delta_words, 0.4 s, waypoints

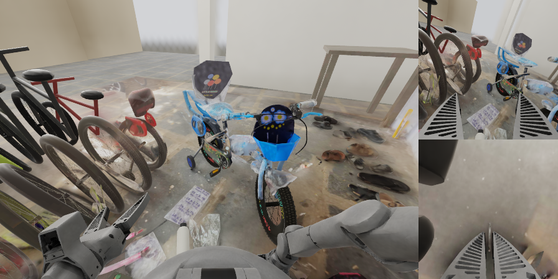R 290 983 291, 0 100 -1, 8 1 100, 14. L -240 429 304, -2 33 95, 94 -32 12, 119. Base. Camera 998, 0 56 83, 100 0 0

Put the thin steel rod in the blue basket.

R right 2 away 2 tipaway 0 open 1 L right 0 B500500500
